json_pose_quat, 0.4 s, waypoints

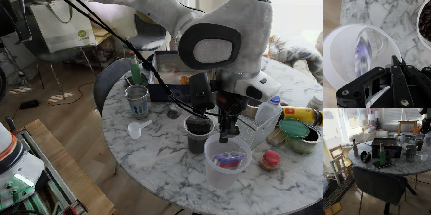R 458 -461 145, -12 -6 -99, 77 62 -13, 4. Camera 115 -583 577, 51 54 -67, 68 -73 -7
{"arm": {"position": [0.458, -0.461, 0.145], "rotation": [0.041, -0.430, -0.900, 0.053], "gripper": 0.004}}

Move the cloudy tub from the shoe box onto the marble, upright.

{"arm": {"position": [0.461, -0.461, 0.143], "rotation": [0.024, -0.419, -0.906, 0.048], "gripper": 0.000}}
